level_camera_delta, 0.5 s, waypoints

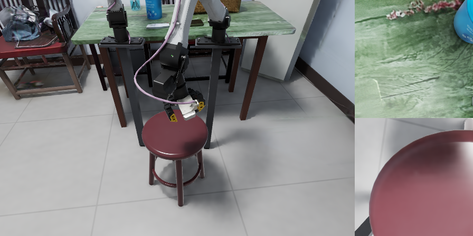R 25 538 611, 26 97 -5, -91 23 -34, 93. L -296 113 1286, 5 88 47, 100 -1 -9, 94. Camera 427, -2 68 74, 100 2 0

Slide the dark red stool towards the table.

R522541440499478492501 L500500500500500500501
